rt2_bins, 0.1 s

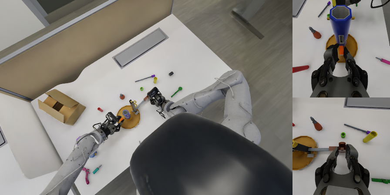R 416 -193 82, 86 12 -49, 13 -99 -1, 22. L 392 62 99, 12 -85 -51, -99 -14 -1, 12. Camera 189 17 1007, 24 -18 -95, -61 -79 0

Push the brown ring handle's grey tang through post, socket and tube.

0 128 129 128 128 128 128 246 128 128 128 128 128 128 255
